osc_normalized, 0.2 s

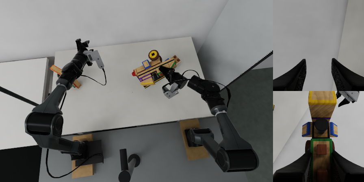R 309 -157 258, 76 62 -21, -7 40 92, 31. L 501 214 242, 89 -18 -41, -44 -16 -88, 49. Camera -46 -5 908, 37 -2 -93, -9 -100 -2

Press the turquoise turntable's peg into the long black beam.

[0.000, 0.000, 0.000, 0.000, 0.000, 0.000, 1.00, 0.004, 0.141, -0.027, 0.194, 0.044, 0.076, -0.03]
